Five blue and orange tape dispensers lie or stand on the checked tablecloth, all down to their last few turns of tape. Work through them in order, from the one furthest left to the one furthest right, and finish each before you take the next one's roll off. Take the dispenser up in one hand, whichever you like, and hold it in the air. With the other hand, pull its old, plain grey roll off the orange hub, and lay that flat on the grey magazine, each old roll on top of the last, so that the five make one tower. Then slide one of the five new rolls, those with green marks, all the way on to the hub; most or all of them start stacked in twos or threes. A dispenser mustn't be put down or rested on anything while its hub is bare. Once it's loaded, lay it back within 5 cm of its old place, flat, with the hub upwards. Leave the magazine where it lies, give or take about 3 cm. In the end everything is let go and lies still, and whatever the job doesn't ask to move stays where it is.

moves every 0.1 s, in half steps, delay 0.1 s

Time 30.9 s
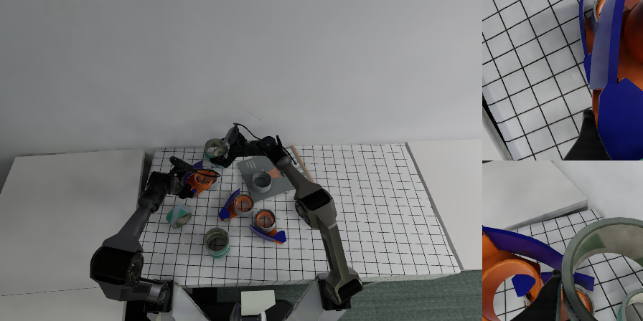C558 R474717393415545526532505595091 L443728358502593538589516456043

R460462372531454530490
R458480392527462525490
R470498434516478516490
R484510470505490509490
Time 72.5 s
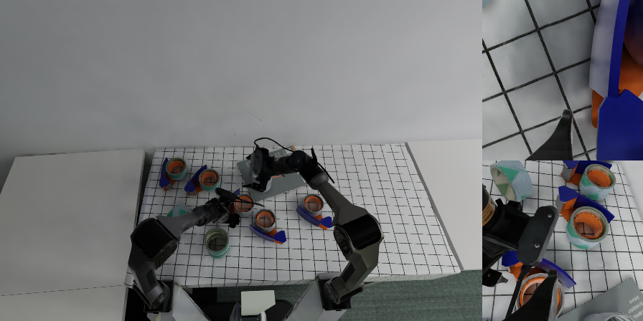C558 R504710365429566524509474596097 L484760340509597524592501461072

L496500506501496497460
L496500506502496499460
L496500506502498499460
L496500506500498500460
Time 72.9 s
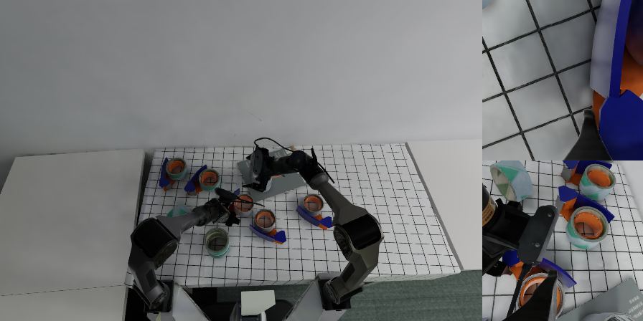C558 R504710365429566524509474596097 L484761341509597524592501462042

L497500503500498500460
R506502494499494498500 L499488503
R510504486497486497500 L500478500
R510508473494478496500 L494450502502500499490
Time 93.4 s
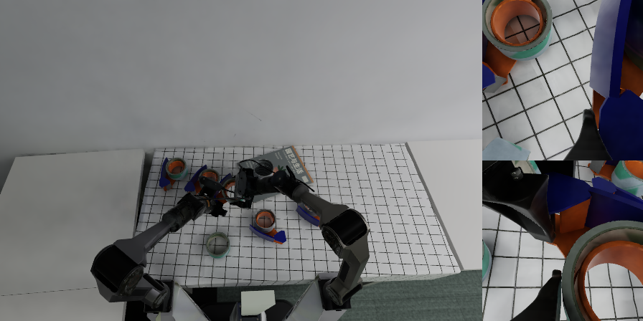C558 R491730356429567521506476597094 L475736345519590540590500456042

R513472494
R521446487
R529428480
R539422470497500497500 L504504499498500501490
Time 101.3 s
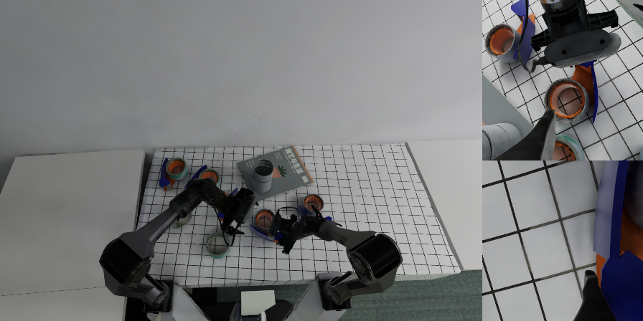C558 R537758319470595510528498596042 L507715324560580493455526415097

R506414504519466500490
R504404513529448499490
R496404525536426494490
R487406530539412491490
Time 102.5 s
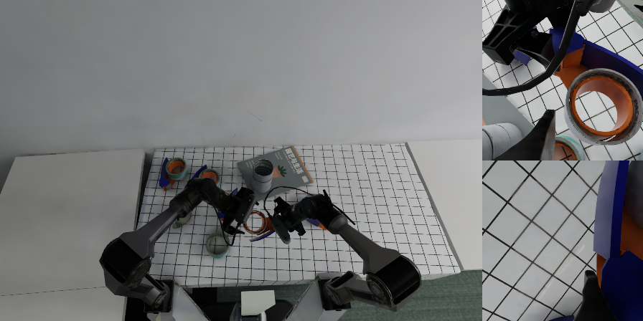C558 R534732327466593515440467572042 L508714324560580493455526415097

R497486505
R497486503
R499490503
R499494503
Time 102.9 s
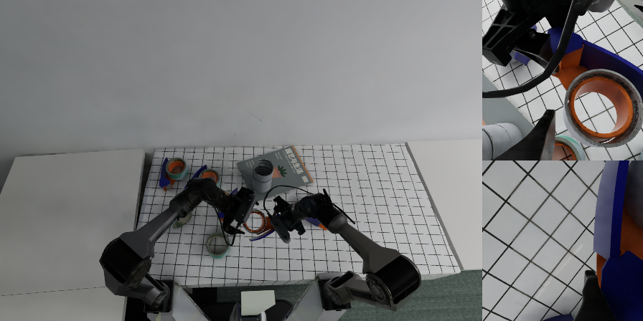C558 R534731328466593515439466572042 L508714324560580493455526414097

R500496500
R500496500
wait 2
L506516498499500498500
L514530497499498496500
L523554499496498495500
L532570500496498495500
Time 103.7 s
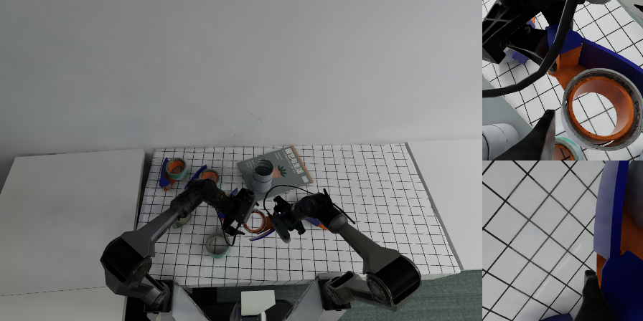C558 R533730328466593515439466572042 L508717324560580493456525414097

L530570503
L527562504
L518542503
L513526500
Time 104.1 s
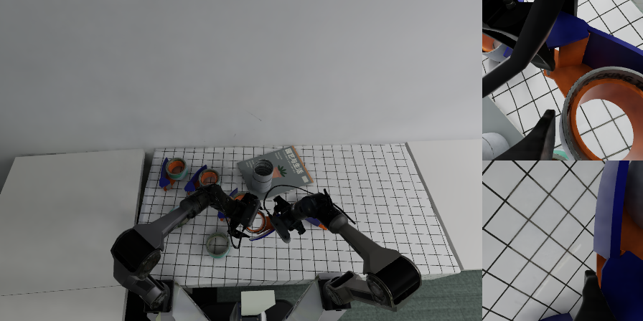C558 R533730328466593515439466572042 L512728325561579492457525413097

L508512497
L505508496
L503506495
L503504495
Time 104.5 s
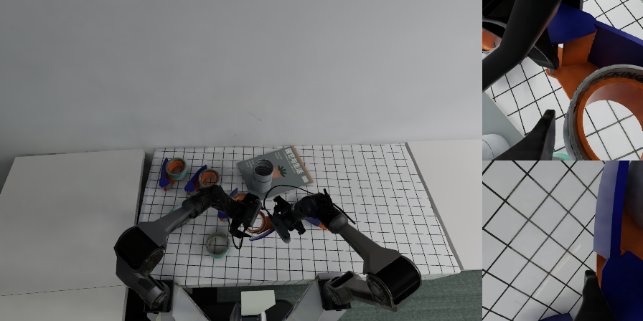C558 R533730328466593515439466572042 L513730326562578493457526413097

L502504493500500500460
L502504493500500500460
L503504495499500498460
L501502497502500499460
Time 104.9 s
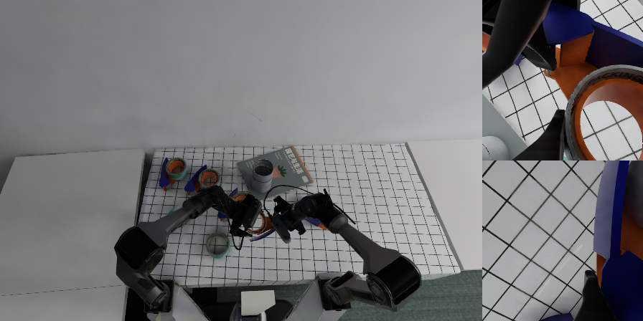C558 R534730328466593514439467571042 L514730325562578492457525413082

L499500498500500500460
L499500498500500500460
L499492496
L500486494
L502466487
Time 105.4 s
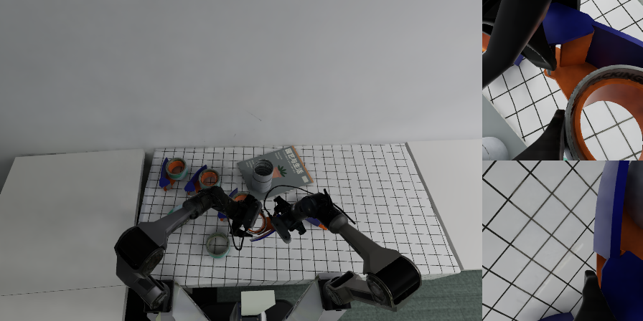C558 R534730328467593514438467571042 L514730325562578492457525413082

L503448482
L504426475
L506412473
L494412487500498500490
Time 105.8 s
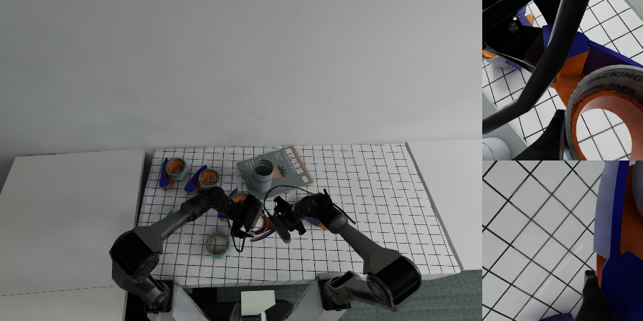C558 R534730328466593514438467571042 L514723322562578493458525413082

L480416504496494501490
L473420559487478500490
L468422608478464497490
L487446658472442492490
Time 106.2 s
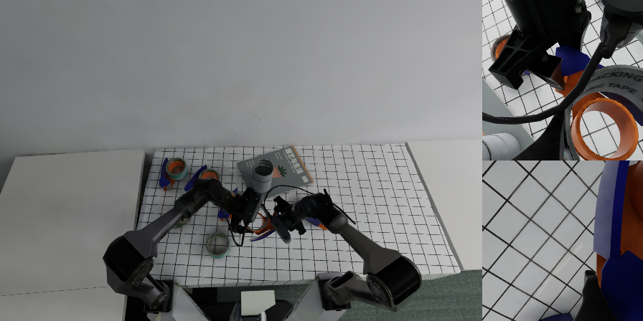C558 R534730328466593515438466571042 L513710325563577493463522410082

L506472683467430490490
L531500694470420485490
L545516698475414481490
L551528683482416478490
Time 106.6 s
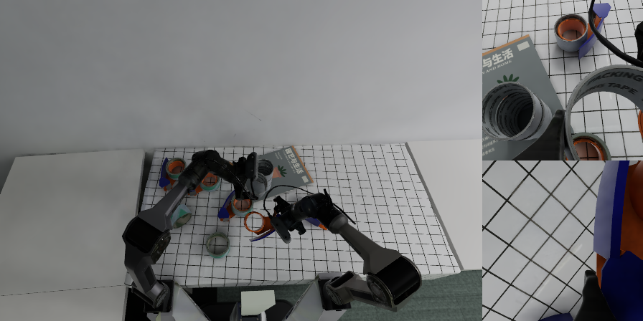C558 R534730328466593515438466571042 L514707350566575503494509401082

L550532669489420478490
L534528620495442485490
L522522579500462487490
L511510540504480492490
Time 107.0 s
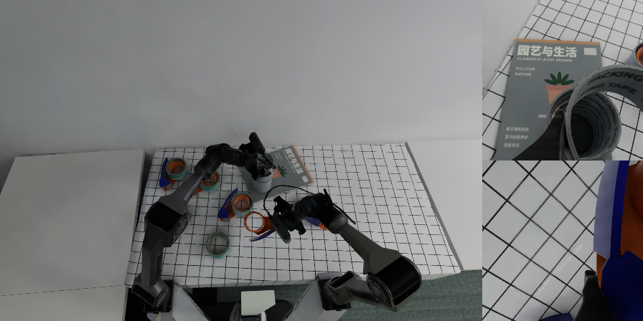C558 R534730328466593515438466571042 L522716377566570525538497408082

L506500523505490496490
L504494511503494497490
L502494506
L500494506
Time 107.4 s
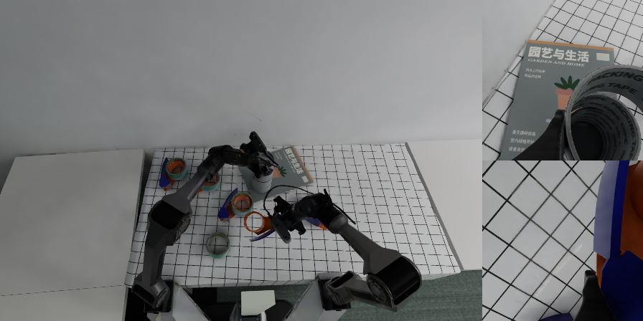C558 R534730328466593515438466571042 L523718381566569531544497410082

L500492506
L500490506
L500490506
L500490506
L499492504
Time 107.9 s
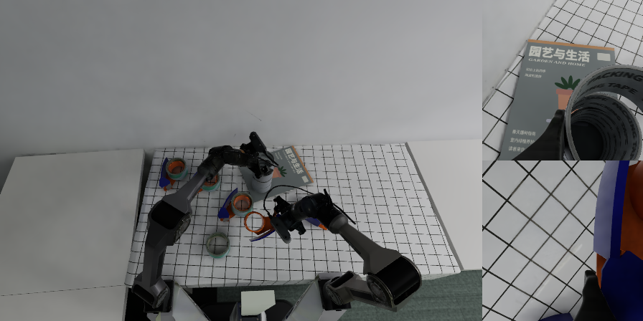C558 R534730328466593515438466571042 L523719381566569531545497411082

L501492504
L501492504
L501494502
hold
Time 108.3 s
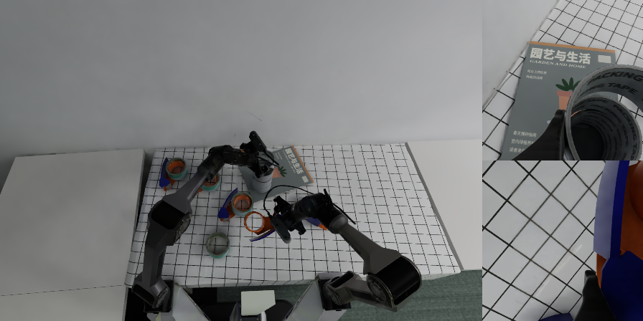C558 R534730328466593515438466571042 L523718381566568532546497411082

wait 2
L500512500499500503490
L502524499496500506490
L504532499496500506490
L504538499496500506490
L501532497
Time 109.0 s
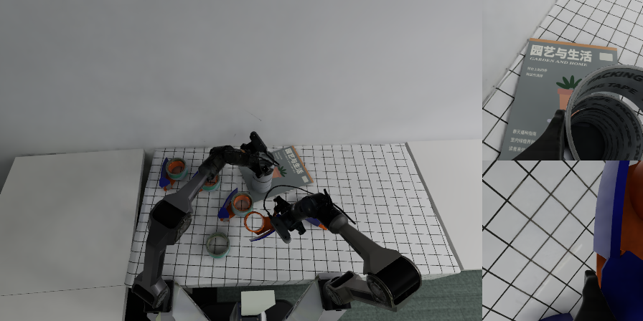C558 R534730328466593515438466571042 L524720382565569531546497411082

L499528498
L499522496
L501518496
L501514496
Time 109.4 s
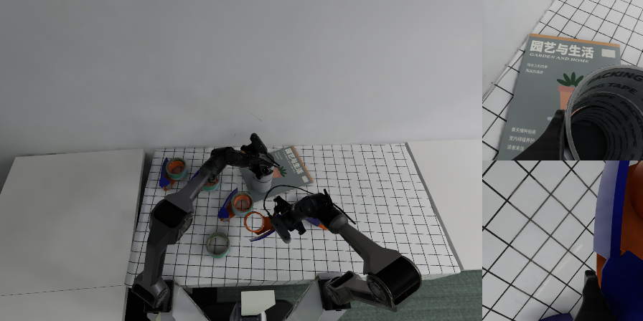C558 R534730328466593515438466571042 L524722382564570531547497412082

L501514496
L501512496498502501516
L501514496498502501516
L501510496498502501514
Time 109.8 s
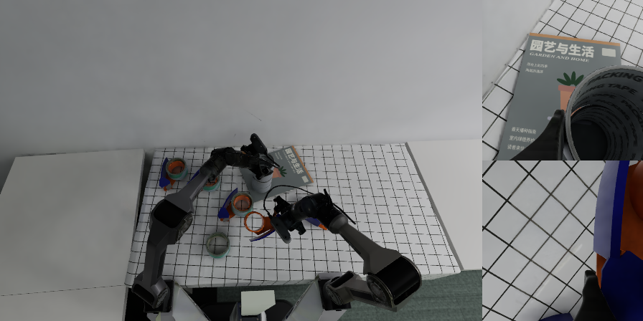C558 R534730328466593515438466571042 L524723382564570531546497411089

L501508497
L499506498
hold
hold
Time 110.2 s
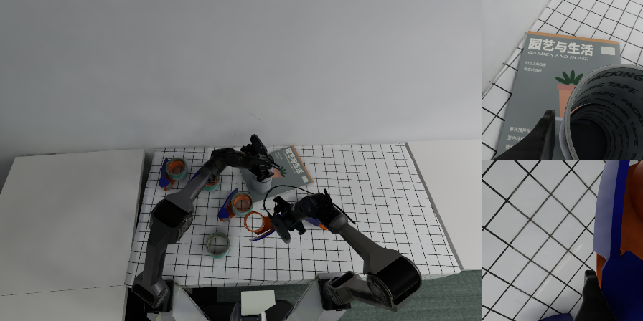C558 R534730328466593515438466571042 L524724382564570531546497411097

L496498501
L494494502
L487474498
L479456494
L471428489
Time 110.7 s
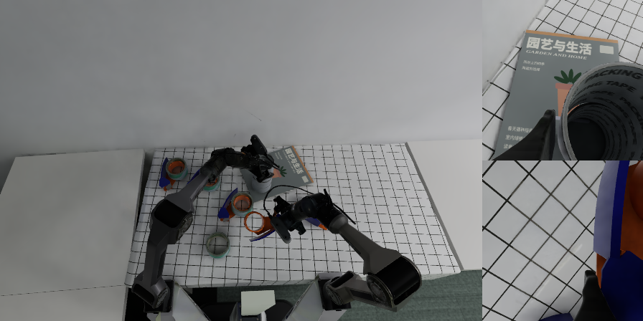C558 R534730328466593515438466571042 L524724381564571529545496411097

L460402488
L440410472503492495500
L423430452501488491500
L400470422500480487500
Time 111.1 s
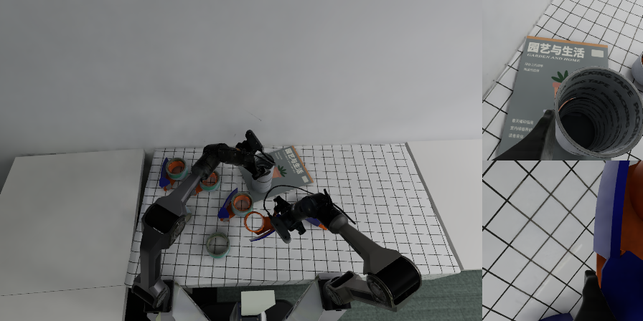C558 R534730328466593515438466571042 L519713378565570529545495411097

L390498404501472483500
L383526383505462484500
L382542373508454487500
L386562365513448494500
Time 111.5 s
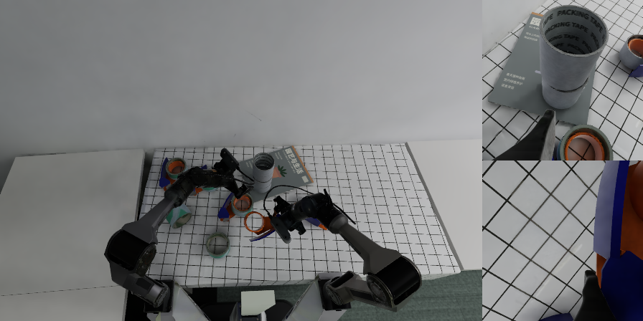C558 R534730328466593515438466571042 L502713360565566537557489418097

L392574361513446500500
L413590358511454503500
L427598362511460501500
L446594375507466502500
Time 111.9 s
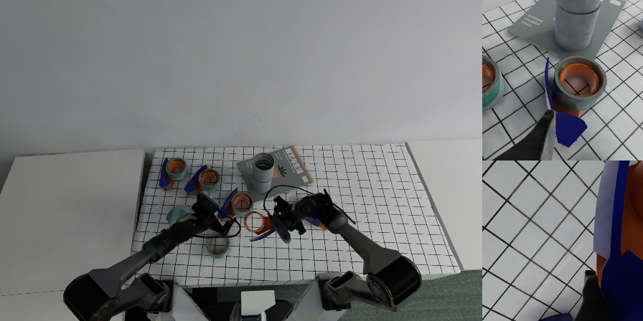C558 R534730328466593515438466571042 L484729331551564558578495438097

L456586386503470501500
L465566413498474507500
L471554432494476508500
L484532463496484508500
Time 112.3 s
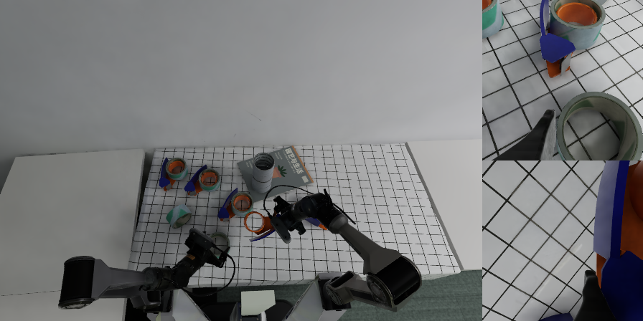C558 R534730328466593515438466571042 L478743311541565564586497448097

L491516484499490503500
L496504499
hold
hold
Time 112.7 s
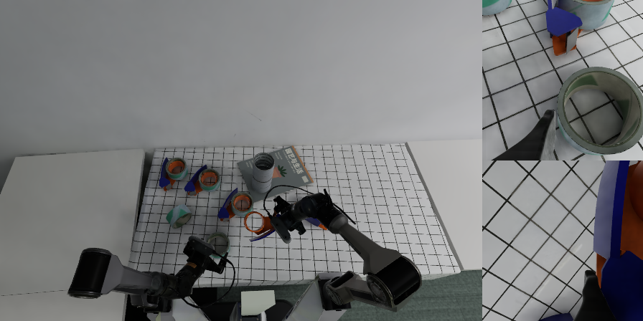C558 R534730328466593515438466571042 L476746308535567565588499453097

hold
L499512503
L497524503
L499534503
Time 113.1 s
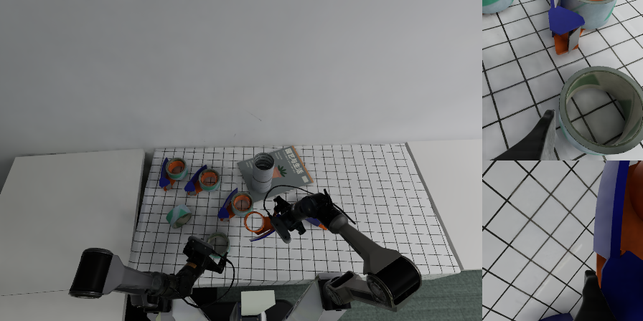C558 R534730328466593515438466571042 L476747308535567566589499454097

L501542502500500500500
L507538502
L510532505
L511524509501502496500
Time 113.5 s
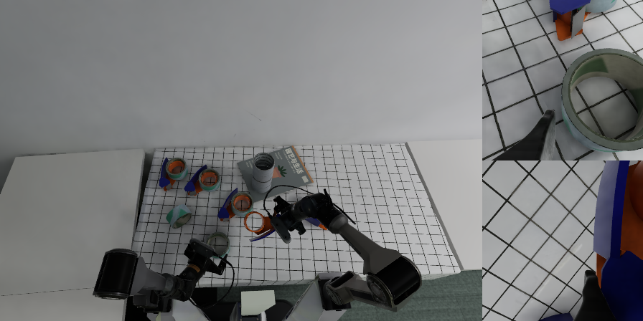C558 R534730328466593515438466571042 L475754308533568565589501454097

L511520513
L509514514
L507512515
L507510515
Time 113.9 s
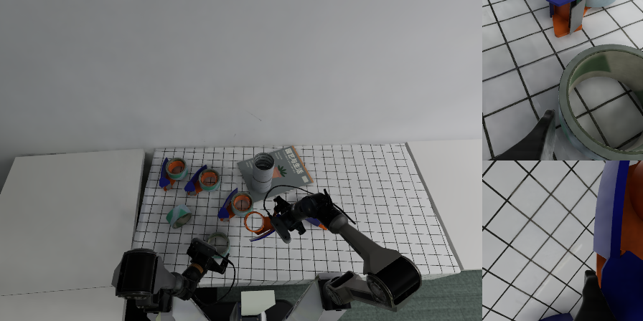C558 R534730328466593515438466571042 L477758310534568565589500454097

L508508516
L510504518
L513502519
L514500516
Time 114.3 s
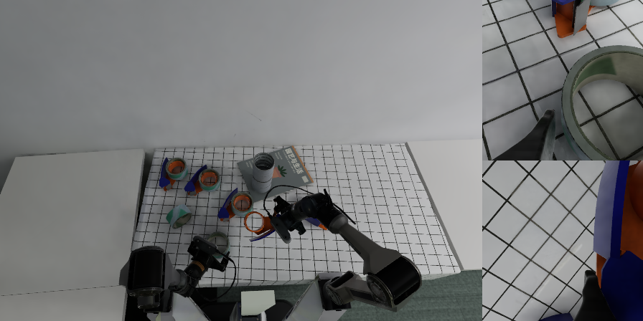C558 R534730328466593515438466571042 L477760312534568565589500454097

L516498516
L513498513
L512498511
L511498507502500499460
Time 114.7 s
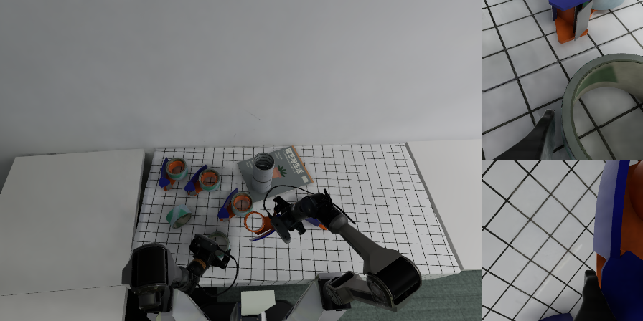C558 R534730328466593515438466571042 L478760314534568565589500454097

L511496507501500497460
L508484506501500497460
L508474504501500497460
L508452504501500497460
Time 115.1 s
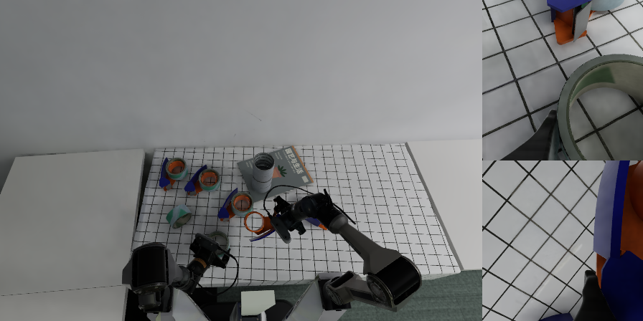C558 R534730328466593515438466571042 L478760314534568565588500453091

L506436504
L511418496507516496490
L515406489513534494490
L525394479525556494490
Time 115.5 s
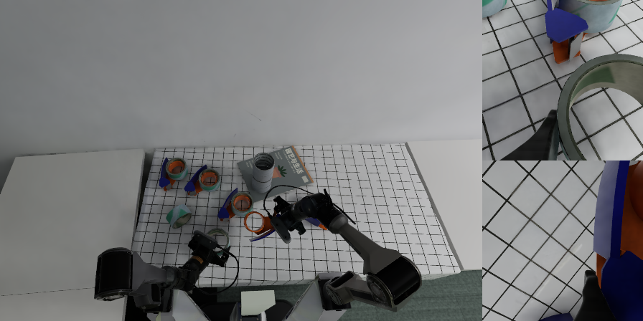C558 R534730328466593515438466571042 L479749314538566565586499450091

L530388471534572495490
L538386462542582505490
L547384457549588515490
L565386466551590525490
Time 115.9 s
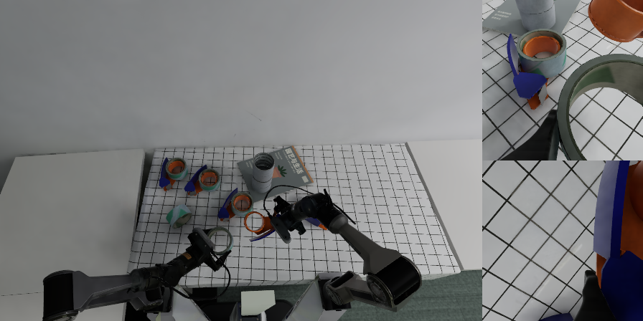C558 R534730328466593515438466571042 L484732310562555556562508422091

L574386475550590530490
L583406497545590534490
L589424513540590539490
L592450528533588542490
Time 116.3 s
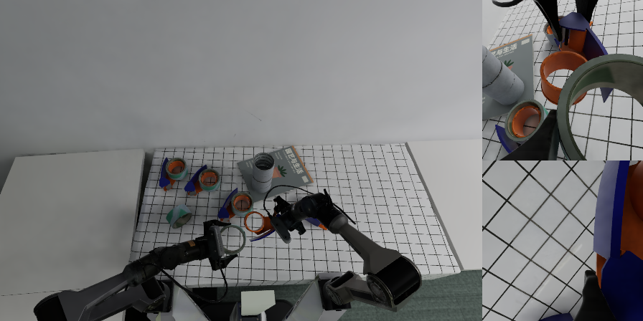C558 R534730328466593515438466571042 L496716308576555534515537408091

L590464537527582542490
L576484538521570537490
L565492535516558530490
L535508528507534521490
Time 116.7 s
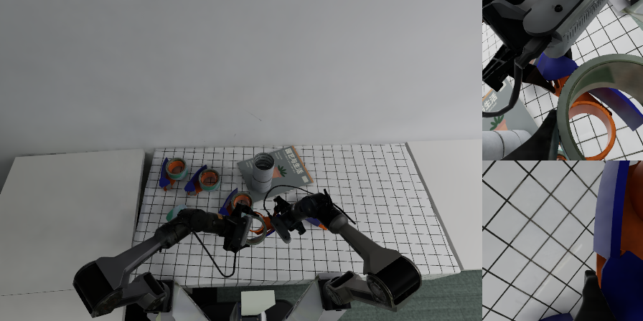C558 R534730328466593515438466571042 L511712315571570509466546418091

L512520523501514515490
L499518515499504509490
L497510511497500505490
L499496509
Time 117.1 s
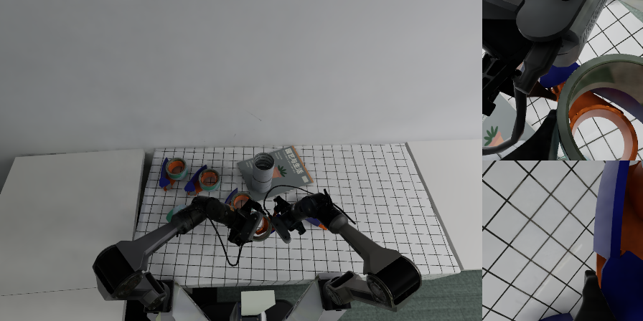C558 R534730328466593515438466571042 L514717318565576503454542422091

L500490506
L499486504
L497486503
L497486503
L499486504
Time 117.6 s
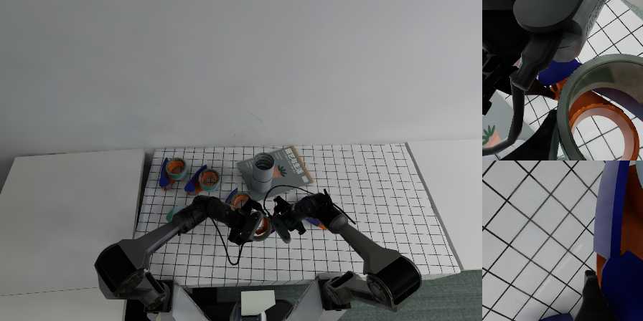C558 R534730328466593515438466571042 L514718319564577502454541421091

L499488503
L498492501
L498496501
L500496500
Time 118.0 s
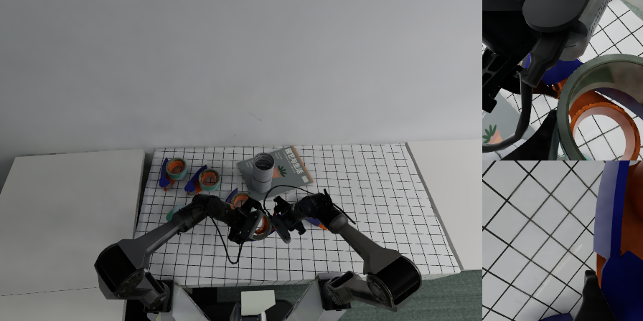C558 R534730328466593515438466571042 L514717319564577502454541421091

L500496500
L500496500
L500496500
hold
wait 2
